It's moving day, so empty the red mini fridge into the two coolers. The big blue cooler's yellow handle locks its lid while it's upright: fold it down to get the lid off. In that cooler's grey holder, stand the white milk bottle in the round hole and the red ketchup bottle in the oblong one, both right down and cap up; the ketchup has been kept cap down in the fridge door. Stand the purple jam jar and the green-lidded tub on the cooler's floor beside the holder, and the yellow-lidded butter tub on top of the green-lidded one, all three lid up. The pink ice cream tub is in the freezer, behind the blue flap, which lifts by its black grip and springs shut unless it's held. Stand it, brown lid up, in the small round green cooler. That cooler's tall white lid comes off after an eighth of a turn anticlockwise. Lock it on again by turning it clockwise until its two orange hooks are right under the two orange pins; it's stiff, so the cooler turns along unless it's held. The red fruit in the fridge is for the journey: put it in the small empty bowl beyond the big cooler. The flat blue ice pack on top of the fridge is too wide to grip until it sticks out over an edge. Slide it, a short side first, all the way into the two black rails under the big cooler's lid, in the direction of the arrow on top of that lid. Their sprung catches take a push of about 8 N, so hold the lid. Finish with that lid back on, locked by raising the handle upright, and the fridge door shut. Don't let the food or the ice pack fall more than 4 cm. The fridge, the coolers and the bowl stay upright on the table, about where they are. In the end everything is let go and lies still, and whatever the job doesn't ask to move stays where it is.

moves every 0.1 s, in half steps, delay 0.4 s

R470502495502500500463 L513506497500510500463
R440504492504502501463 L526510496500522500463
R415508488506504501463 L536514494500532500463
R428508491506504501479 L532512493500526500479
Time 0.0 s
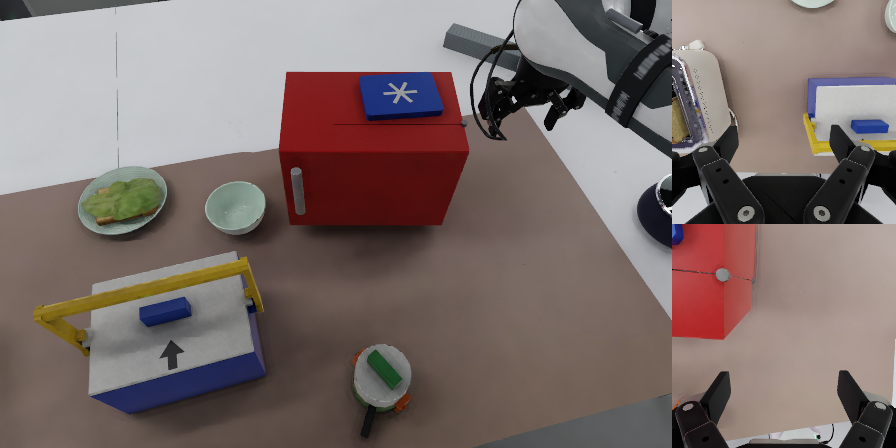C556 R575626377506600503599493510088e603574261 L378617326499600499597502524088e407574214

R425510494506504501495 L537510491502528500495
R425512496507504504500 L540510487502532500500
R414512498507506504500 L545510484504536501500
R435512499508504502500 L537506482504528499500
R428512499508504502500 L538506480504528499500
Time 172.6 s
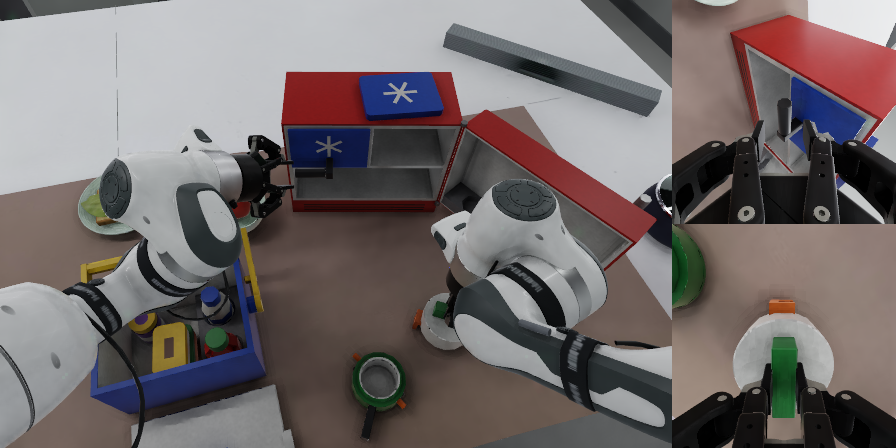C556 R553686325499600501531500595021e610572231 L480655380548564559500432573041e420584236

R503504505
R503504505
R503504505
R500500500 L512512511
R499498494 L520524521
R499498494499500498530 L529536534
R499498494499500498530 L534546545
R499498494498500500530 L537548558
R499496496498502500520 L537548567
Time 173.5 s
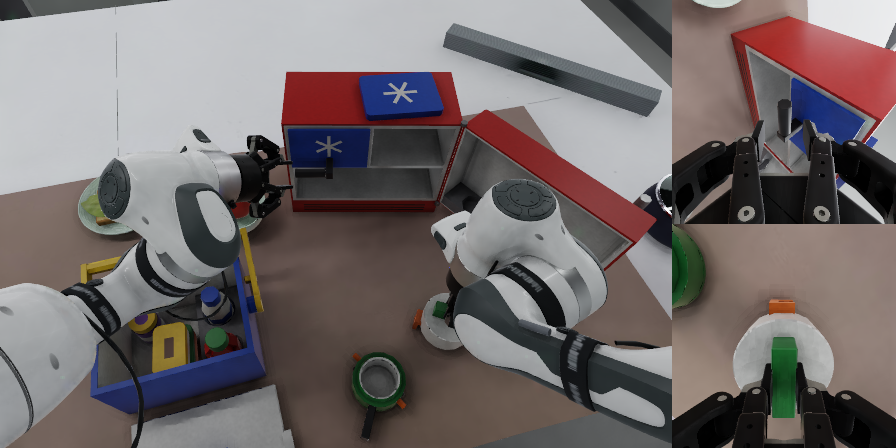C556 R553686325499600501531500595021e610572231 L480655380548564559501432573041e420585237

R500492498500502500508 L529534560
R500488498 L519522550
R500458502 L511510540
R498430508 L507504531
R501430506 L506502526
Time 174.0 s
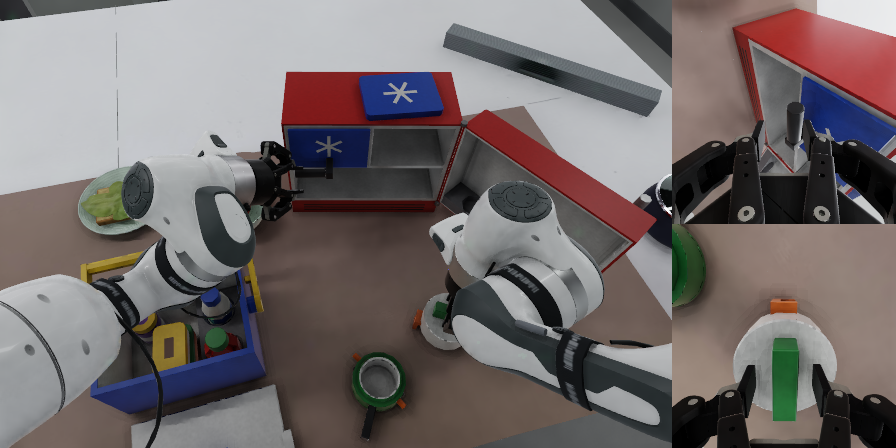C556 R553688324500600500531500595050e610571231 L485662383549565558502433574041e422588241

R483432521509514498537 L506504526
R465442533515524496537 L505506524
R467460527514524495536 L504508517
R453474534515530496523 L503506511500498498460
R444486546519534496511 L501502504500500500460
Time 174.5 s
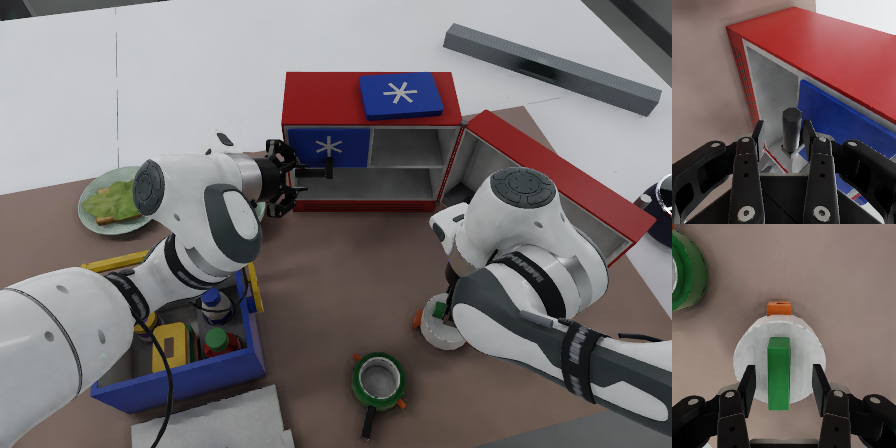C556 R552681327499600501532499595051e610572231 L486663386549565558501432574041e423590245

R447494547517530498500 L500496500500500500460
R437498555518532500500 L499494496500500500476
R431498564522536503500 L499496494498500500482
R443496556517530504500 L499496494498500500482
R439494557521532507500 L499496494498500500482
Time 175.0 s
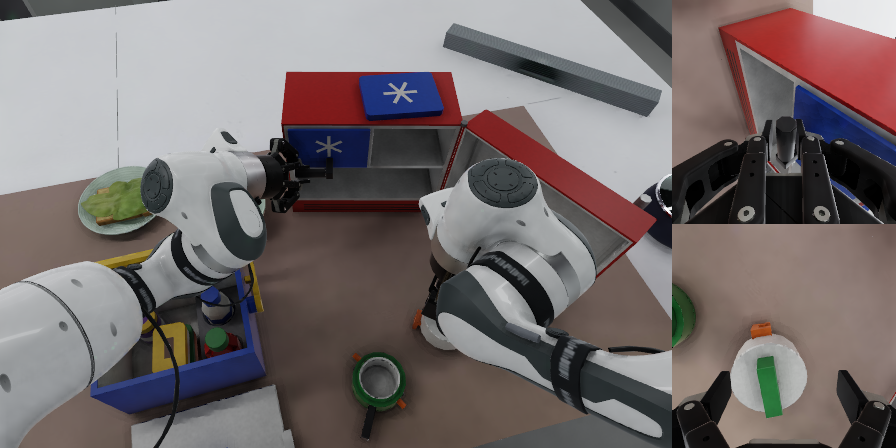C556 R544675333503599514547486587087e607572231 L487664389548564560500432573019e423592247

R435492565525534508500 L499496494
R446492553521528507500 L499496494
R440490553524528510500 L499482471
R438486561527532515500 L500466449494500499490
R432482568535534519500 L500446432494500501490
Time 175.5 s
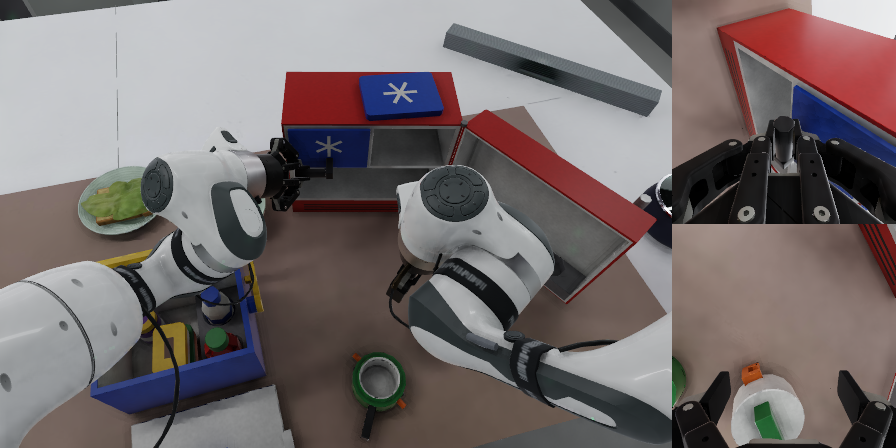C556 R534675342506596527563476574088e602571238 L487664389548564560500432573019e423592247

R427482571536536521500 L499426418492500500490
R428482569538534523500 L500406416492500500490
R430480569537532525500 L500390422492502498490
R432478570539530528500 L501378438494502499490
R436476569538528530500 L500370457496502499490
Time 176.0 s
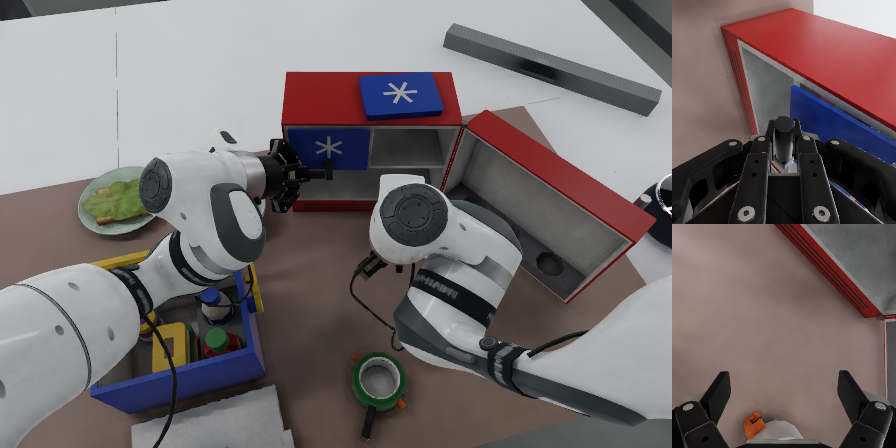C556 R524672352506589545577467555088e598572245 L487662386548565559500433575019e423590244

R438476567540526532500 L500368482498500500490
R441474564540522532500 L500372502500500500490
R444474563540522532500 L500384525499502498490
R444472561540522532500 L501400539
R449468560541522533500 L500418551494502499490
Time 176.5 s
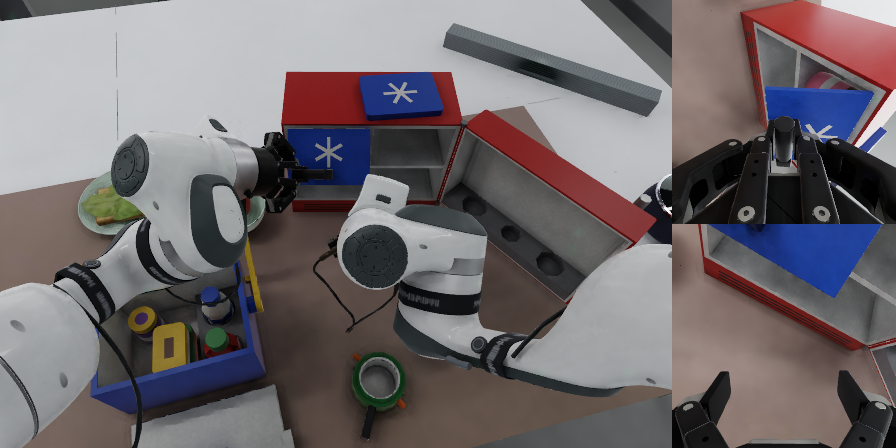C556 R514668364504574567590468530088e595573254 L487647376548570554500439579019e422583234

R449468558543520533500 L500430560492500498490
R449466556543518533500 L500448549
R452466554543516533500 L500464535
R453466557544516531500 L501478521
R457470558542514531500 L500488508
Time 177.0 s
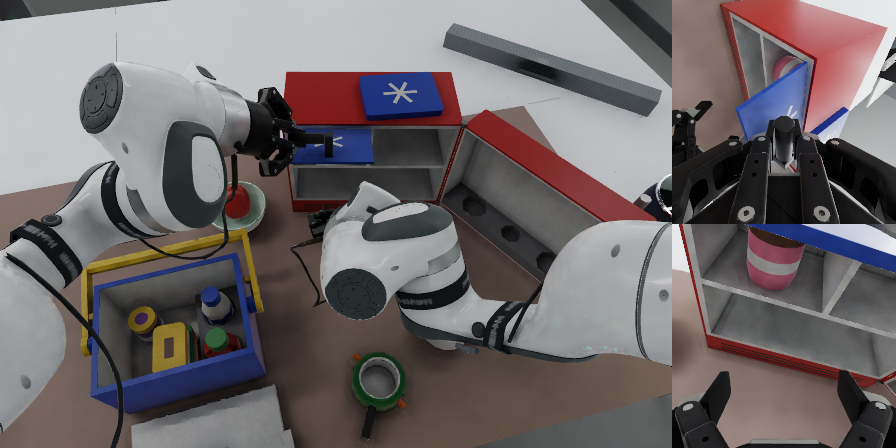C556 R506664374500554584597480512088e592576262 L487629382548571552500441581019e422583234

R464478547531510524500 L501492502
R472490547519506517500 L500492502
R481492545512504511500 L500492502
R487490544508504508500 L500492502
R491492539507504506500 L500492500
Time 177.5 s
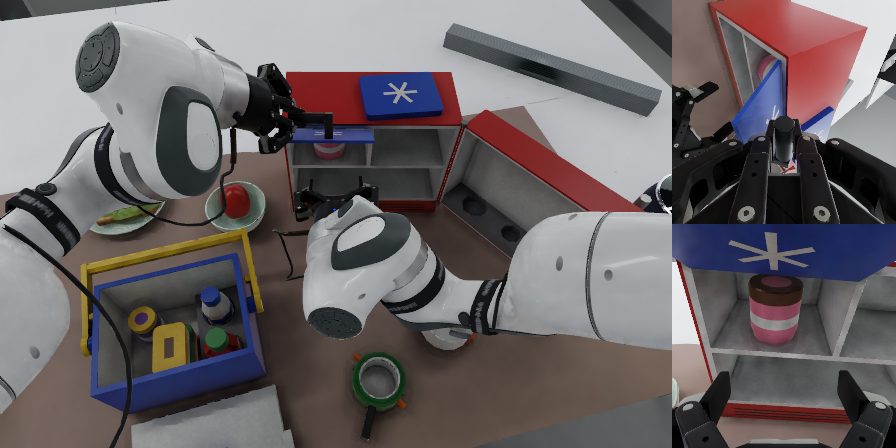C556 R500659383500530595600495501088e588579269 L487626386548571552500441581019e423586239

R490494533505504505500 L500494500
R489494528505502505500 L500494500
R489494528505502503500 L500494498
R489494528505502503500 L500494498
R490496524505502503500 L500494498
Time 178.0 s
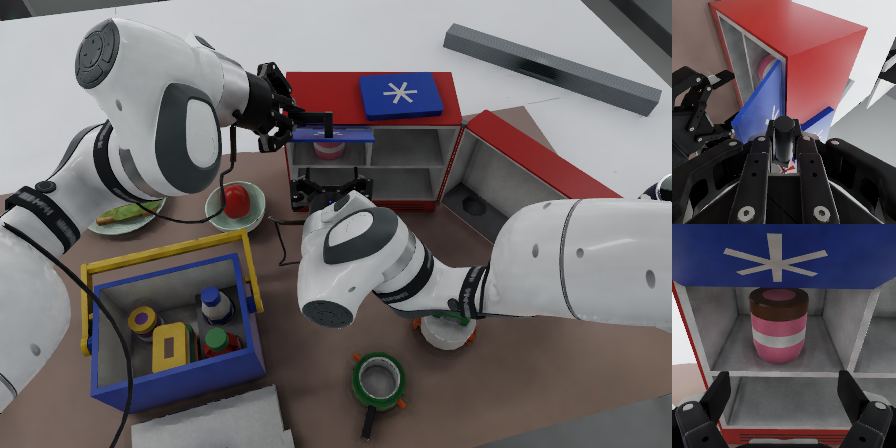C556 R499660389501527596600498500088e586582275 L487626386548571551500442581019e423586239

R489494518505502503500 L500494498
R488494514 L500494498
R489492510 L500494498
R490492508 L500494498
R492490508 L500494498
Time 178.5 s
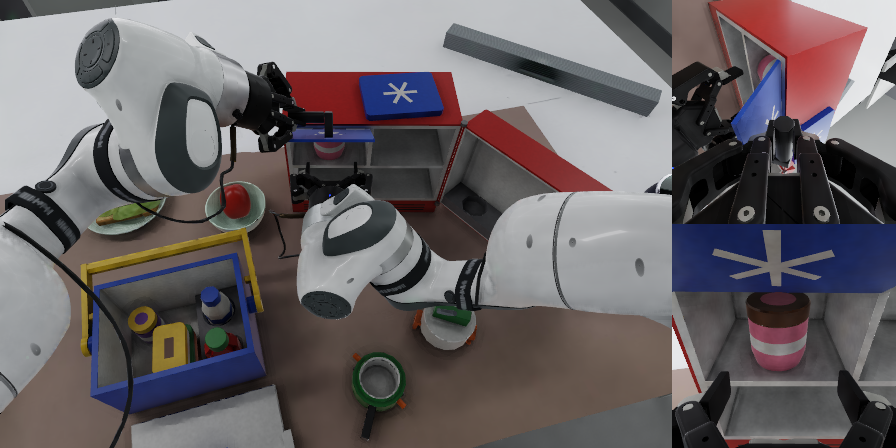C556 R499660392501527596600498499088e586583277 L487626386548571551500442581019e423586239

R492494506 L500494498
R495496505 L500494498
R497500503 L500494498
L500494498
L500494498
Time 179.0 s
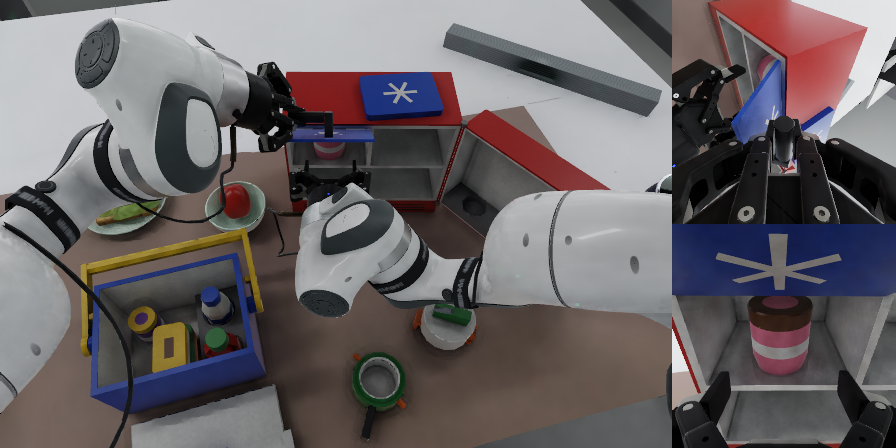C556 R498659393501525597600499499088e585583277 L487626386548571551500442581019e423586239

L500494498
L500494498
L500494498
R500496527 L500494498
R500492549 L500494498
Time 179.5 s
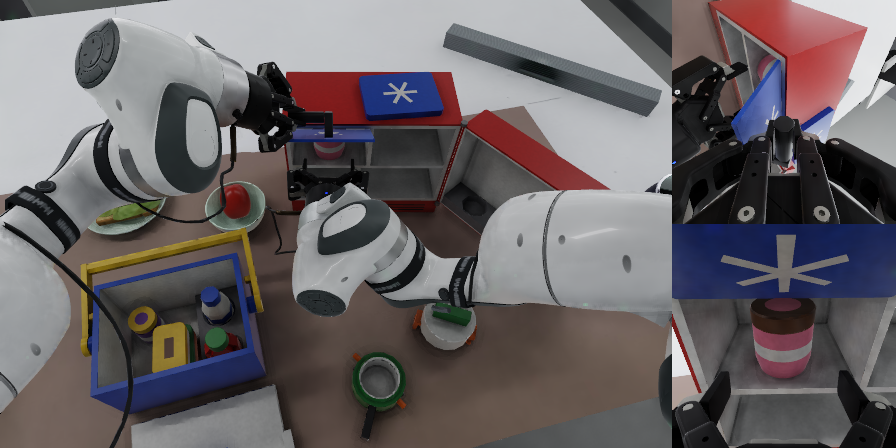C556 R497659394502525597600500498088e584584278 L487626386548571551500442581019e423586239

R500494551 L500494498
R497506555 L500494498
R494514552494496499500 L500494498
R492516550495496497500 L500494498
R494514544495494497500 L500496498
R493510529495494497500 L500496498
R494506517495494497500 L500496498
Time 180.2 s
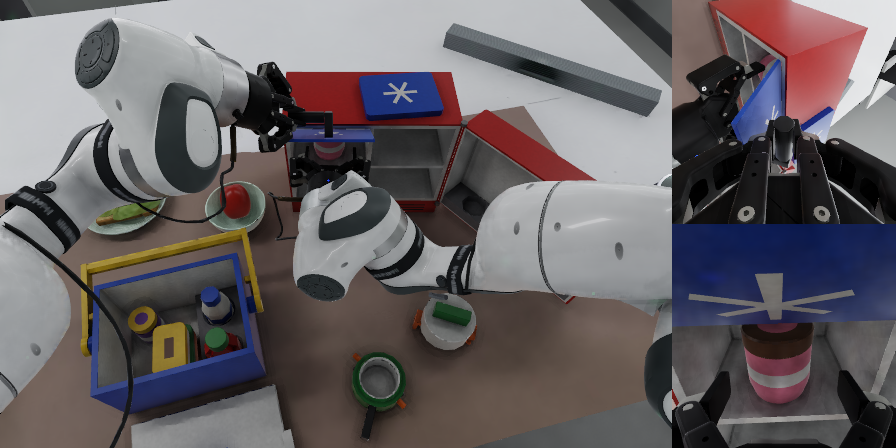C556 R498658401503523597600501497088e584586281 L487626386548571551499442581019e423586239

R494502509495496495500 L500496498
R495500505495496495500 L500496498
R495502503495496495500 L500496498
R498504501495496497500 L500496498
R500506508496498499488 L500496498
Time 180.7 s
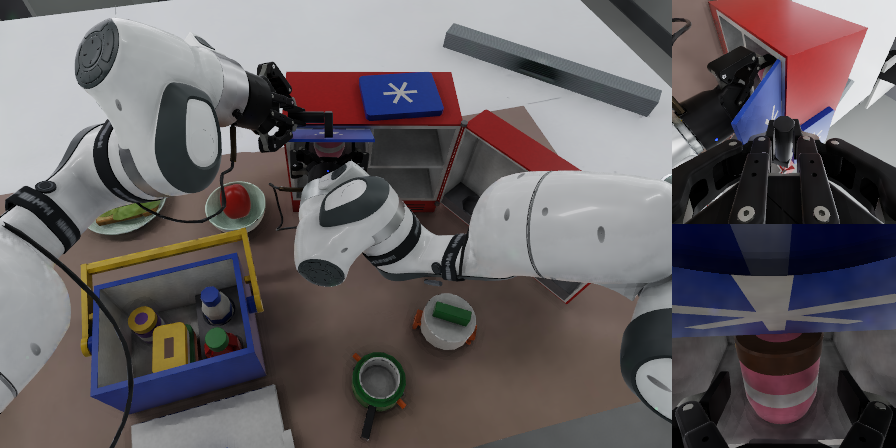C556 R498659407503523597600502497088e583589285 L487626386548571551499442581019e423586239

R501506513498500500488 L500496498
R500504516498500500488 L500496498
R498506518 L500496498
R497506520 L500496498
R497506520 L500496498
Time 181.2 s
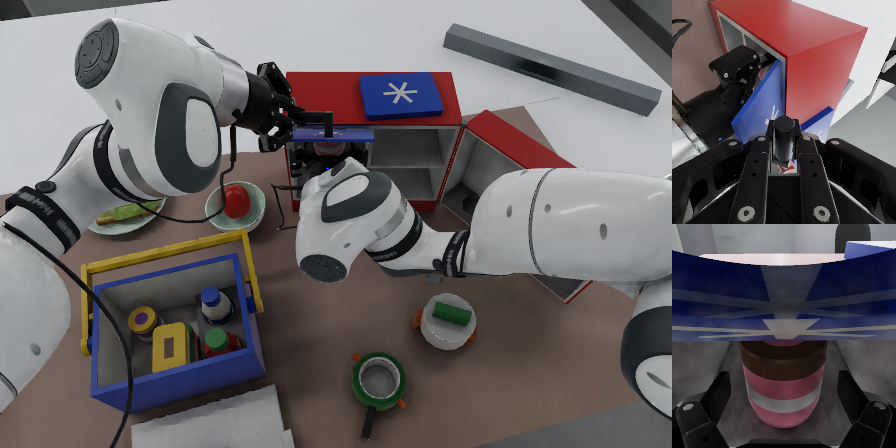C556 R498659408501524597600500499076e583589286 L487626386549571551499442581019e423586239

R497504514 L500496498
R496502509500500500460 L500496498
R495500503502500500460 L500496498
R496500501502500500460 L500496498
R498500500502500500460 L500496498
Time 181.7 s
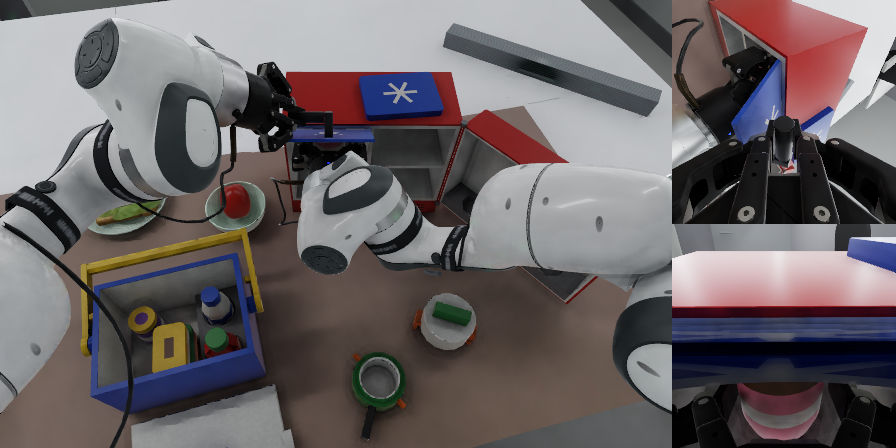C556 R498660411501525597600499499075e583590287 L487626386549571551499442581019e423586239

R498500500502500500460 L500496498
R498500500502500500460 L500496498
L500496498
L500496498
L500496498
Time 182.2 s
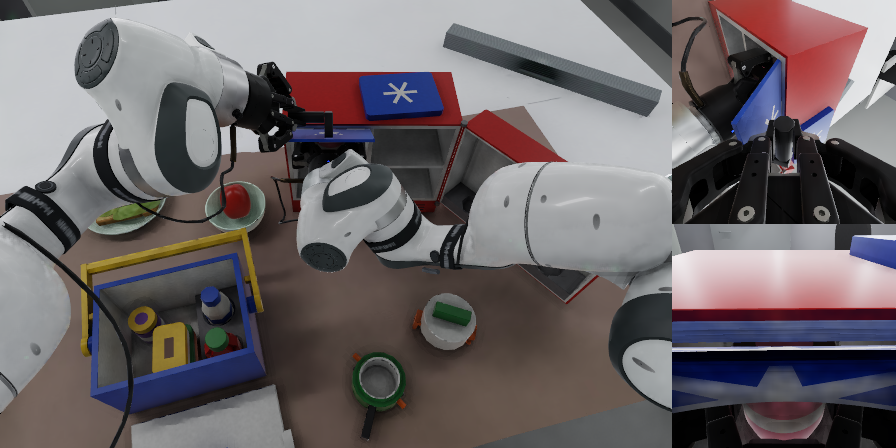C556 R498660411501525597600499499065e583591288 L487626386549571551499442581019e423586239

L500496498
L500496498
L500496498
L500496498
L500496498
L500496498
L500496498
L500496498
L500496498
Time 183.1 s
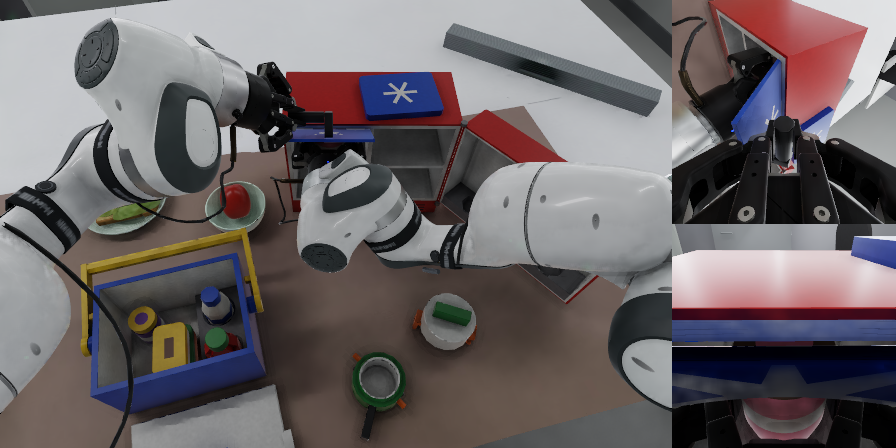C556 R498660412501525597600499499065e583591288 L487626386549571551499442581019e423586239

L500496498
L500496498
L500496498
L500496498
L500496498
R498494500 L500496498
R500488500 L500496498
R500482500 L500496498
R502476500 L500496498
R504476474 L500496498
R505478446 L500496498
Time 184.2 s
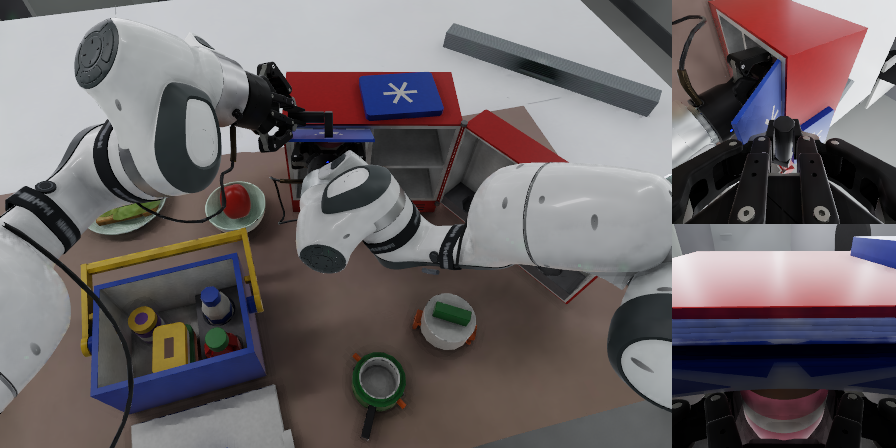C556 R497660411501525597600500499065e583591288 L487626386549571551499442581019e423586239

R509478420 L500496498
R518478399 L500496498
R525474387 L500496498
R533476382 L500496498
R541478382 L500496498
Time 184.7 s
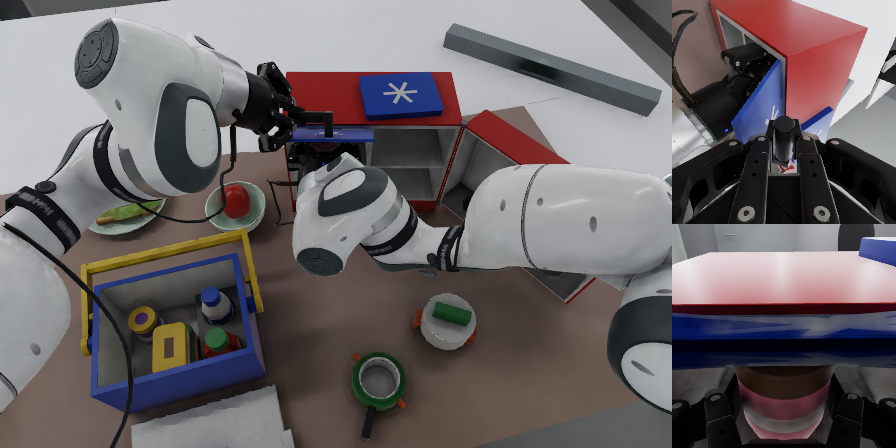C556 R494660408500525597600501500065e582590286 L487626386549571551499442581019e423586239

R545480383501502496490 L500496498
R545480408 L500496498
R549486409501500496490 L500508484504502501490
R549490407501498496490 L501518469
R548496403501498496490 L500530457
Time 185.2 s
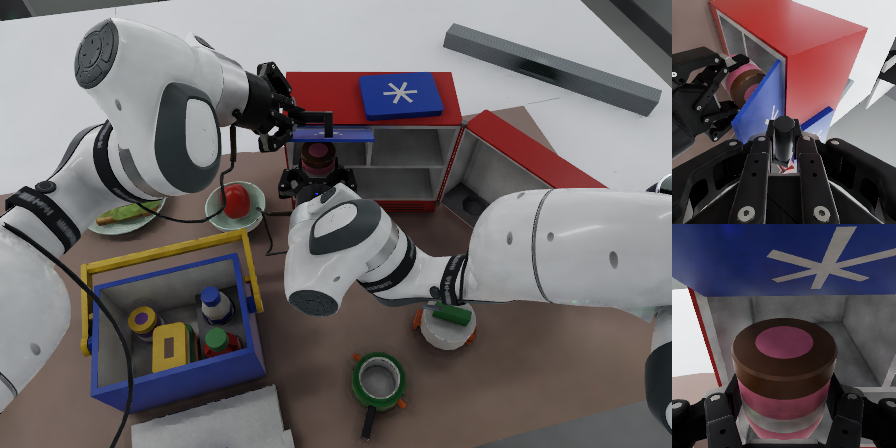C556 R492660390498525597600501502065e583584278 L487626386549571551499442581019e423586239

R546496394501496496490 L500544449504502501490
R547494390500494498490 L501554447
R547492392500492498490 L501560447503502503490
R547492392500492498490 L502570451
R545492391500490498490 L501578455501502502490
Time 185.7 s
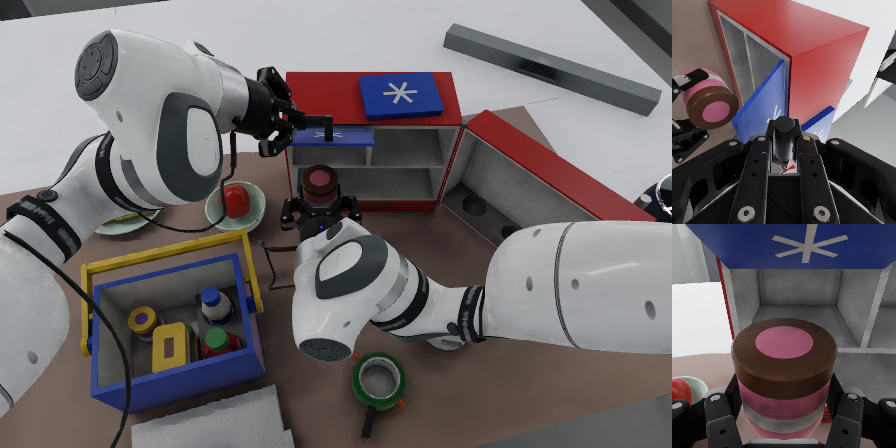C556 R493662375494525597600500506065e586579268 L487627384549569553499440580019e423585236

R544490393500490498490 L500584457
R543488424 L500604465500502502490
R544482453 L501620471
R543482477 L501634488497502503490
R537484491 L501646502497502505490
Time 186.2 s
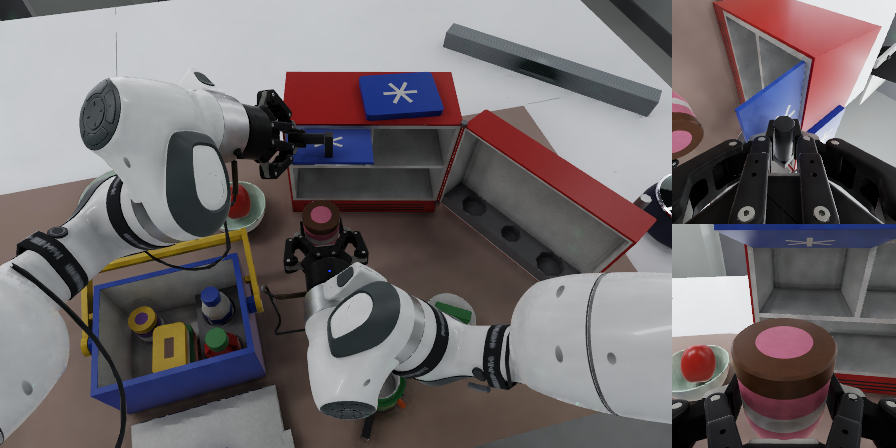C556 R493665356485525596599500515065e588575258 L487633379549566557498435576019e422582232

R535486492 L500648527499502506490
R534488494 L501648548501502504490
R530484495 L501642570
R523482497 L501632591505502505490
R515484499 L500602584505502505490
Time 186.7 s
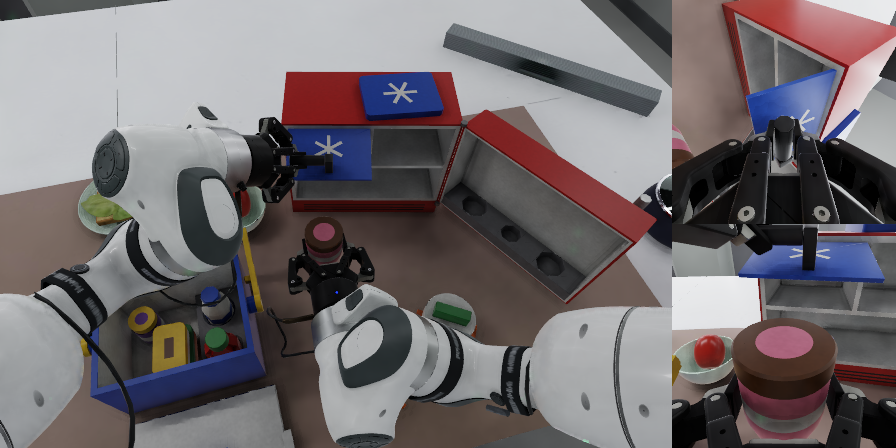C556 R495664351484525595599500517065e591574252 L487643376550564558498434575019e422582232

R508490500 L501574574505502503490
L500548558
R497502503 L499534545
R495504503 L501526537506502501522
R493504502 L500524535506502501522
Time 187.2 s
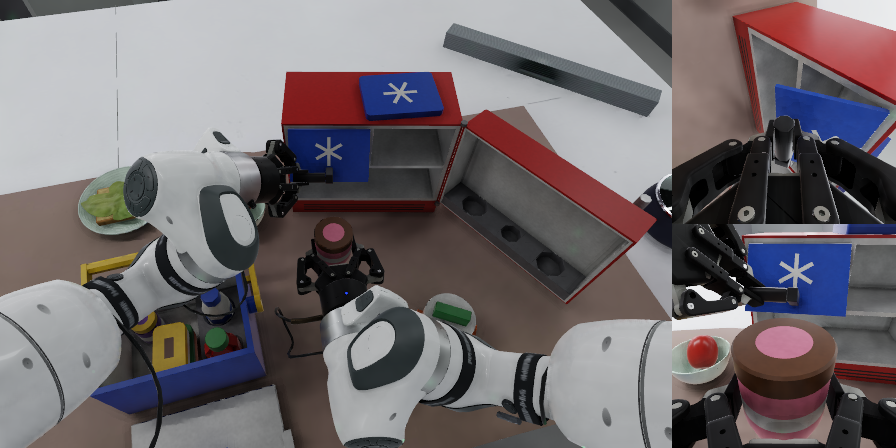C556 R499662350485525596599500515065e592573248 L487659382549565558499434575019e423586239

R493504502 L500524533504500501522
R493504502 L500526527502500500514
R493504502 L499532512
R493504502 L500528502
R493504502 L500520492
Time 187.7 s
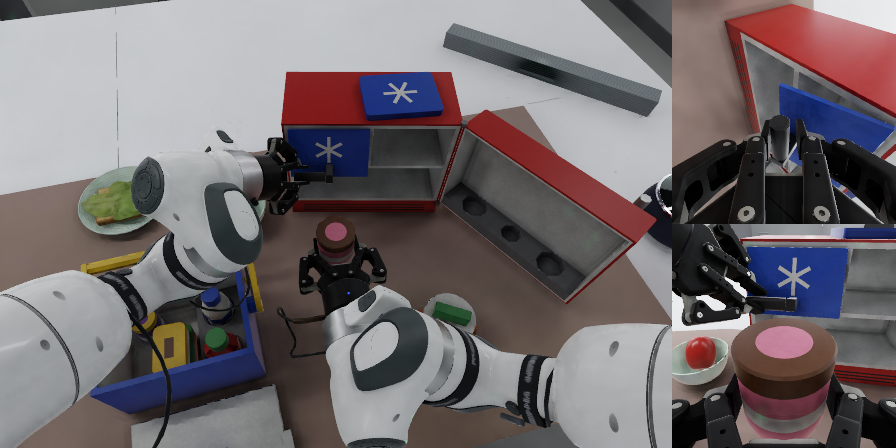C556 R500662350485525596599499515065e593573247 L487659386549564560500432573040e423589243

R493504502 L500522484493502502500
R493504502 L500520484493502502500
R493504502 L500520484493502502500
R493504502 L500520484493502502500
R495502503 L500520484493502502500
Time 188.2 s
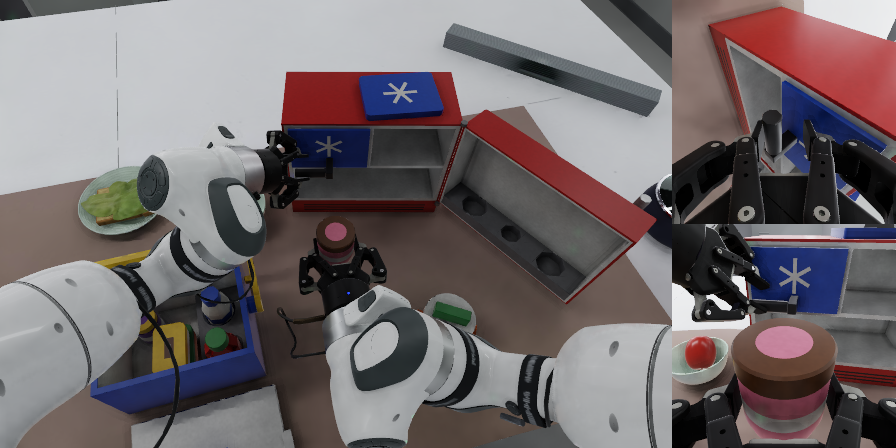C556 R500662350485525596599499515065e593573247 L487660390549562561498431572041e423592246

L483500467
L466476453
L466468453
L468454439495506505500
L474450428491516510500
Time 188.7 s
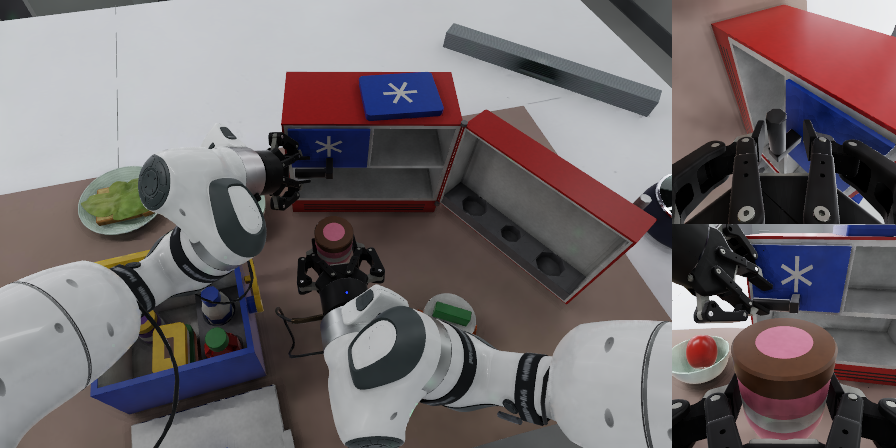C556 R499663350485525596599500515065e592573248 L487662389549564560500431573041e423591245

L489460425488526518500
L497470429486534525500
L501480435485538529500
L508484442483538529500
L515480448485538529500
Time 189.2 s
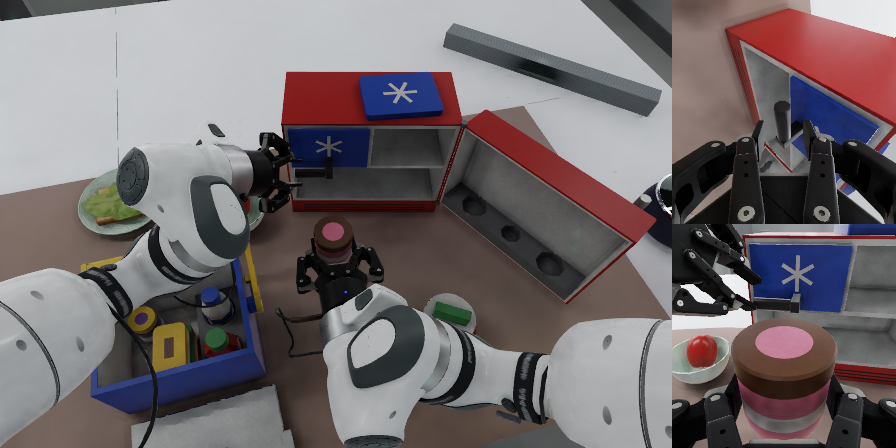C556 R499663350485525596599500515065e592573249 L484656381550568554509434575041e421587240

L518476451485538529500
L522474452485538529540
L524472452485540529540
L523472454486540532540
L525476457486540532534
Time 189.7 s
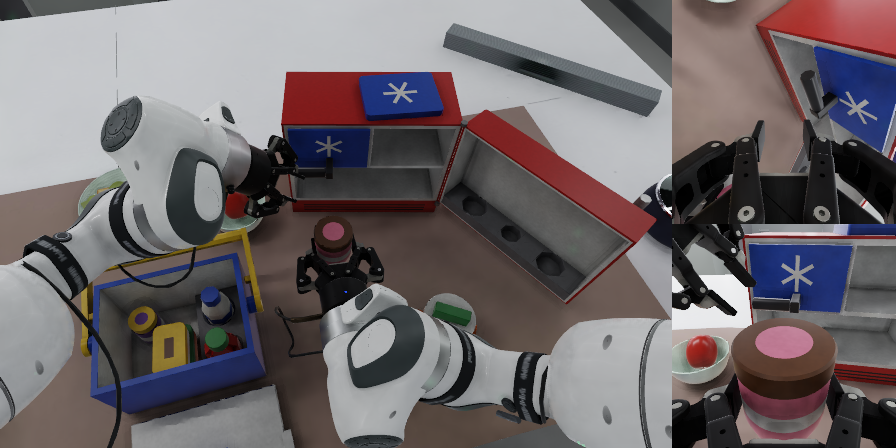C556 R499663350485525596599500515065e592573249 L484654370546583532542448574041e420584236

L525480463489540530521
L524484469490536526508
L522486478491532520500
L518492492495524513500
L515492496498520510500
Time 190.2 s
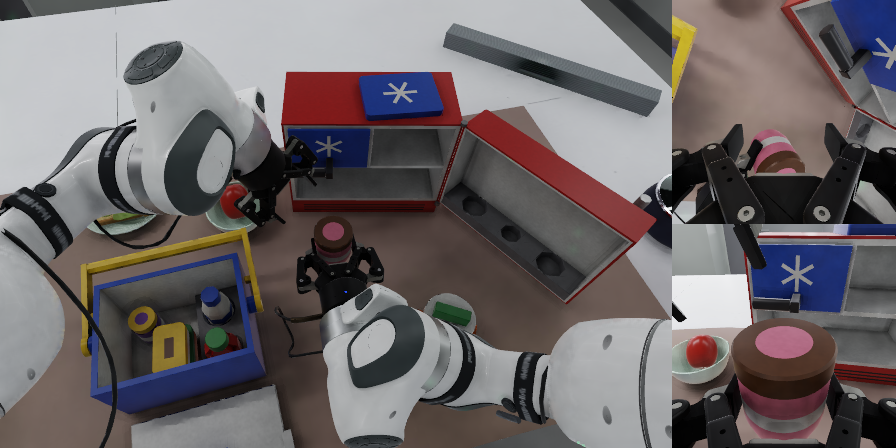C556 R499663350485525596599500515065e592573249 L486649358532594512568468566087e422585237

L514494495498520510500
L514492491498520510500
L515490487498520510500
L517488488498520510500
L517490488496520509500
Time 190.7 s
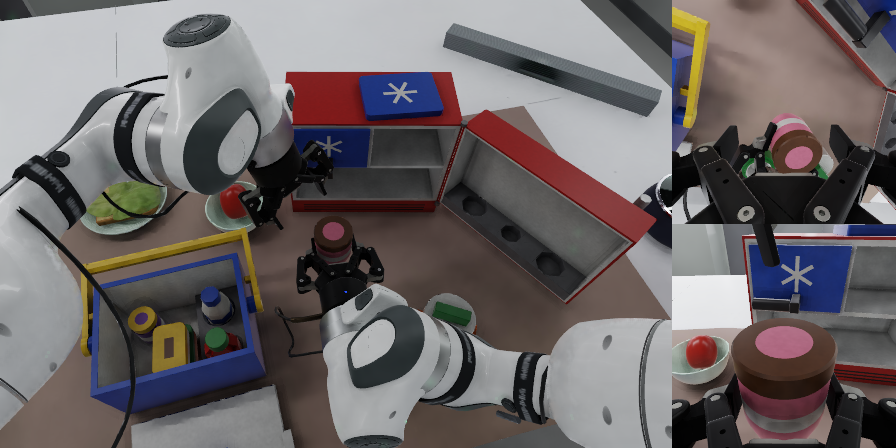C556 R499662350485525596599500515065e592573249 L488648353522597504579480558087e425587240

L516492494496516507500
L515494499499512504500
L513496505500510500500
L511498505500508500500
L511498505500508500500
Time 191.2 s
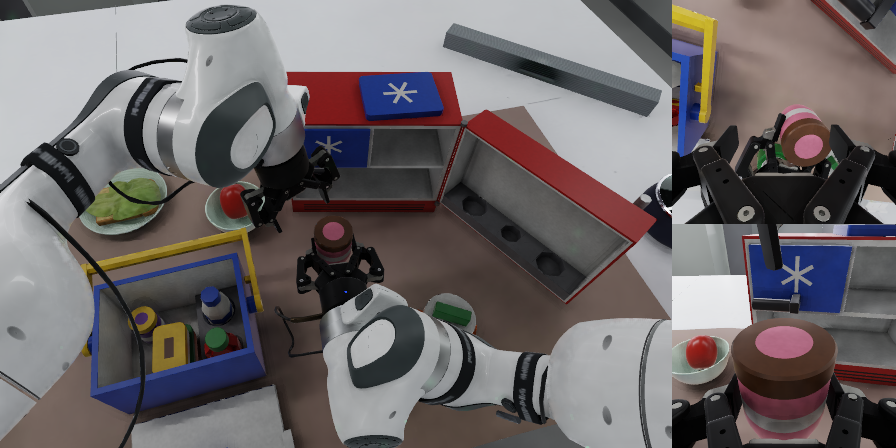C556 R499662350485525596599500515065e592573249 L488647349516599499584487552087e427589241

L511496505500508500500
L509498504502506500500
L507498504
hold
hold
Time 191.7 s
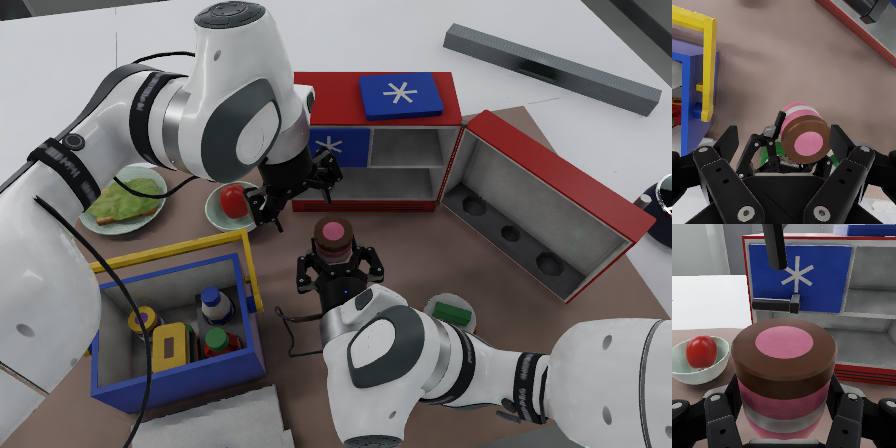C556 R499662350485525596599500515065e592573249 L489646350515599499586488550087e428590243

hold
hold
hold
hold
hold
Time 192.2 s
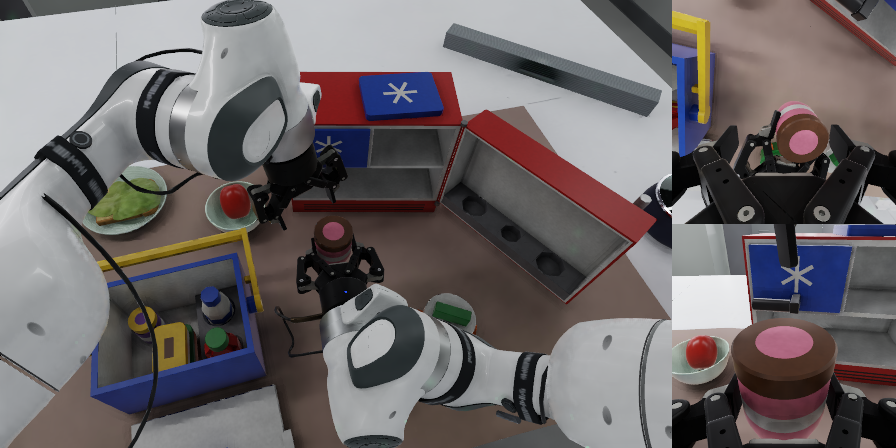C556 R499662350485525596599500515065e592573248 L490646350515599499586488549087e429591243

L519504490500504508500
L541508483500508516500
L559512479501510521500
L568512482501510521500
L560512490502504517500
L537508499502500511500
L517504506501496504500
L502500509500494500500
L496498507500492500500
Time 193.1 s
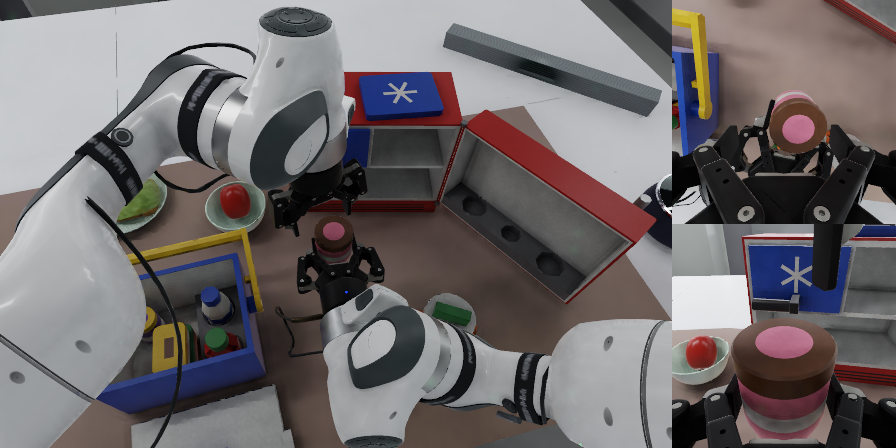C556 R499662350485525596599499515065e592573248 L498648346502600499592499540087e434593244

L499498506500492500500
L501498502500494498500
L503510503
L504520501
L504526501
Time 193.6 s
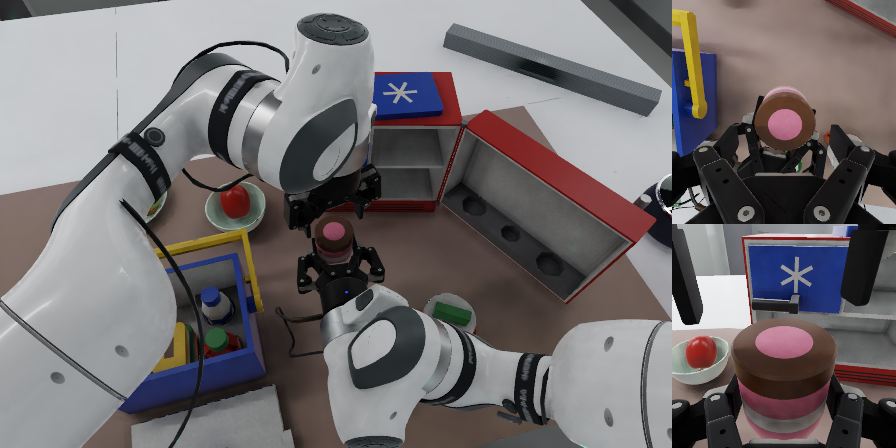C556 R499662350485525596599499515065e592573248 L500648346500600500592500540087e437596246

L502524500
L502524500
L500522500
L500524500
L499524498
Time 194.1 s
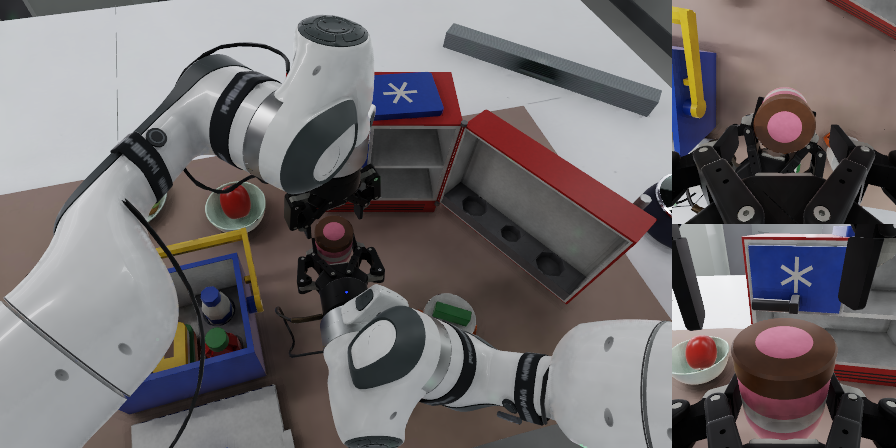C556 R499662350485525596599499515065e592573248 L500650347500600499591501541087e437596246

L499522498
L499516498
L497508497
L497504497
L497504497
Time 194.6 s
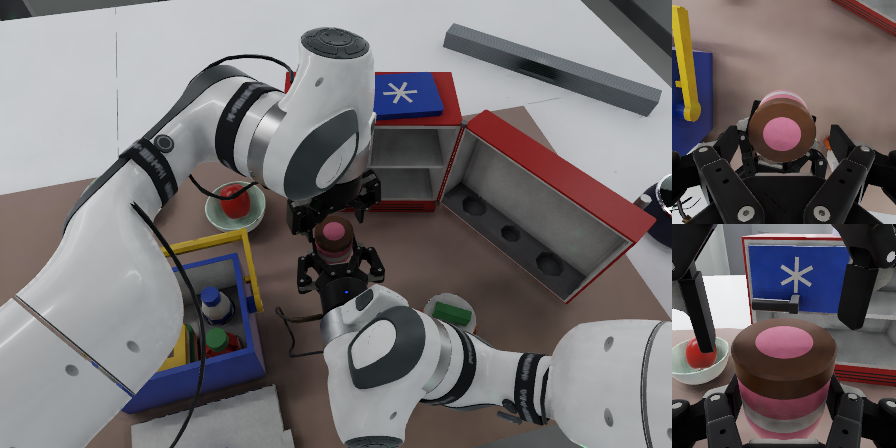C556 R499662350485525596599499515065e592573248 L501654347500600499591501541087e437597247

L497504495500498498460
L498502493500498498460
L498498491500498500460
L498496491500500500460
R496498499 L502496492500500500460
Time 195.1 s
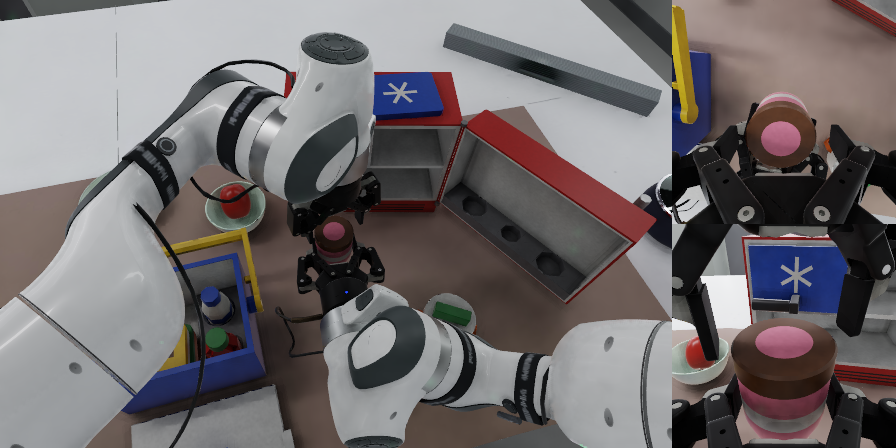C556 R499662350485525596599499515065e592573248 L501655348500600500591500542087e437596247

L502496492498500500460
L503498495498500500460
L505498495
L505498495
L505498495
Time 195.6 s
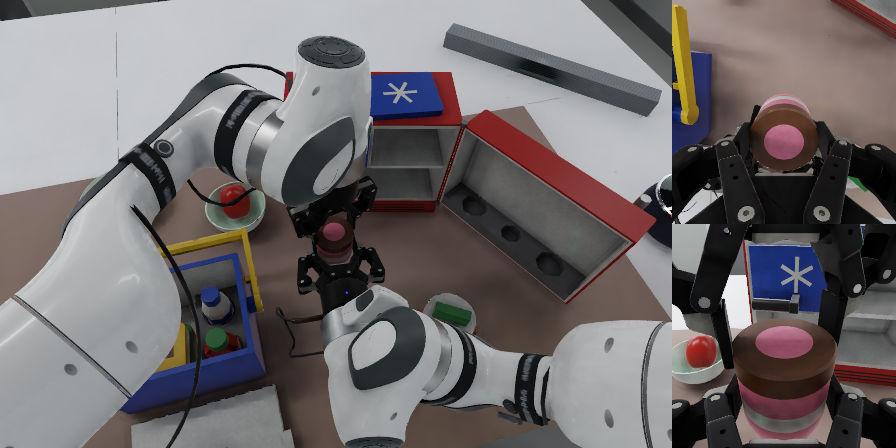C556 R499662350485525596599499515065e592573248 L500655347500600500591500542066e436595246

L505498495
L505498495
L505498495
L505498495
L505498495
L505500495
L505500495
L505500495
L505500495
L505500495
L505500495
L503500495
L505500495
L505500495
R500502502500502502523 L503500495
R500502502500502502523 L503500495
R500502502500502502523 L505500495
R500502500500500500517 L504498499
R499504498 L495498513
R497506497 L489498518
